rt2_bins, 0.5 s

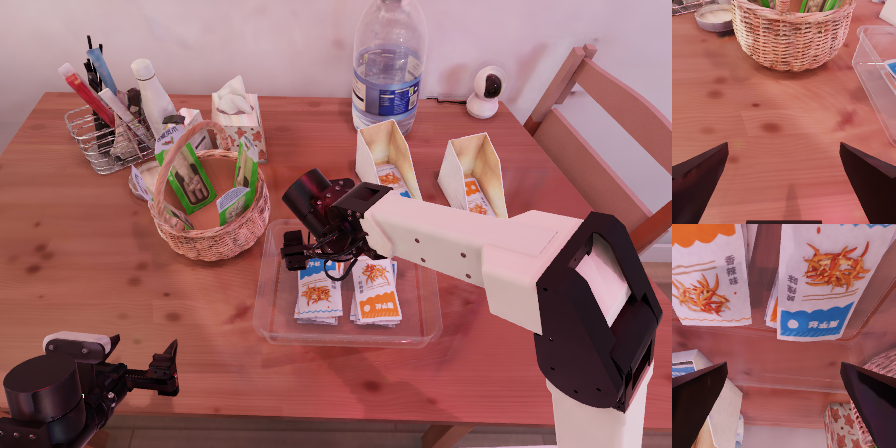R 369 -9 94, 45 6 -89, -13 99 0, 86. L 216 271 91, 81 -14 -57, -13 -99 6, 88. Camera -20 0 696, 59 -2 -80, -3 -100 0

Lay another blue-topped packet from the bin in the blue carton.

0 119 137 123 127 128 123 4 128 128 128 128 128 128 0
